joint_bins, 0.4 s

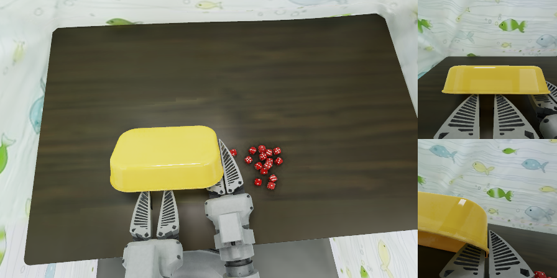R joints -53 -5 -24 -64 -6 30 -18, 629 -68 70, 99 17 3, 16 -98 15, 5. L joints 74 -3 29 -118 2 28 32, 531 60 86, 91 7 -40, 7 -100 0, 29. Base. Camera 475 -38 637, 29 -1 -96, 1 -100 2

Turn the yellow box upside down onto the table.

128 128 128 128 128 128 128 46 128 128 129 128 129 129 128 59 128 128 128
